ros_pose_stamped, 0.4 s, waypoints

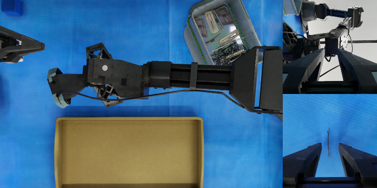R 46 76 24, 0 3 -100, 95 32 1, 21. L 96 189 228, 2 -100 0, 0 0 100, 18. Camera 3 0 699, 0 -2 -100, 0 -100 2
right_pose: {position: {x: 0.0462, y: 0.0764, z: 0.0239}, orientation: {x: -0.583, y: -0.812, z: -0.013, w: 0.009}}
right_gripper: {position: 0.0209}
left_pose: {position: {x: 0.0961, y: 0.1886, z: 0.2276}, orientation: {x: 0.706, y: 0.007, z: 0.009, w: 0.708}}
left_gripper: {position: 0.0178}

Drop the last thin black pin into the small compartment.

right_pose: {position: {x: 0.0461, y: 0.0706, z: 0.0090}, orientation: {x: -0.583, y: -0.812, z: -0.001, w: 0.002}}
right_gripper: {position: 0.0221}
left_pose: {position: {x: 0.0961, y: 0.1885, z: 0.2277}, orientation: {x: 0.706, y: 0.007, z: 0.009, w: 0.708}}
left_gripper: {position: 0.0181}
